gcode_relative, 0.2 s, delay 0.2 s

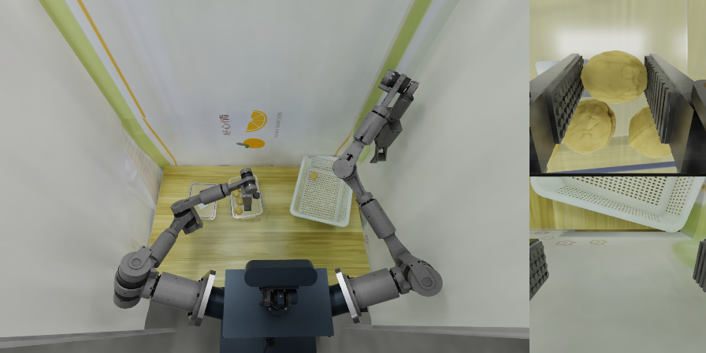R 476 -383 409, -1 1 -100, 100 0 -1, 81. L 420 98 35, 0 1 -100, -100 0 0, 37. Camera -97 45 1324, 46 -2 -89, -2 -100 1

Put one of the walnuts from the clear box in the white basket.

T2 G91 G1 X1.1 Y-7.7 Z24.1 A0.1 B0.1 C0.1 S25.3
